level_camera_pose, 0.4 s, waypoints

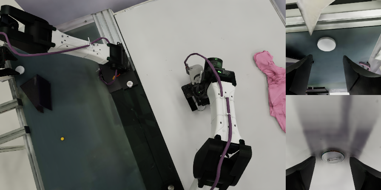R 237 798 133, -1 100 0, 92 1 39, 66. L -538 774 285, -3 100 -2, -26 1 97, 59. Camera 814, 0 98 21, 100 0 0
R559699283499600500592501539066 L366693321497600498474501597059

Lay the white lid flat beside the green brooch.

R559699282499600498592502539066 L365701320496600498472501596060
